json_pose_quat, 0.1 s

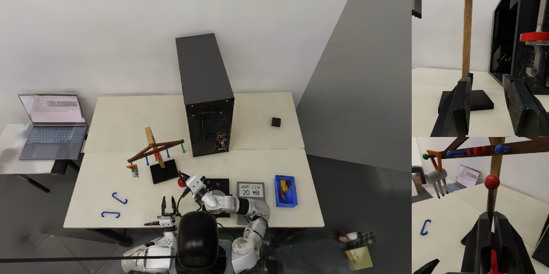R 298 82 251, 70 72 -5, 72 -69 6, 4. L 250 150 110, 93 7 35, 5 -100 7, 30. Camera -83 -37 1147, 53 2 -85, -1 -100 -3
{"right": {"position": [0.298, 0.082, 0.251], "rotation": [0.248, -0.657, -0.302, -0.645], "gripper": 0.004}, "left": {"position": [0.250, 0.150, 0.110], "rotation": [0.002, -0.566, -0.041, -0.823], "gripper": 0.030}}

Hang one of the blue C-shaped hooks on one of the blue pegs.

{"right": {"position": [0.307, 0.104, 0.255], "rotation": [0.202, -0.683, -0.281, -0.643], "gripper": 0.000}, "left": {"position": [0.250, 0.175, 0.098], "rotation": [0.034, -0.602, -0.081, -0.794], "gripper": 0.028}}
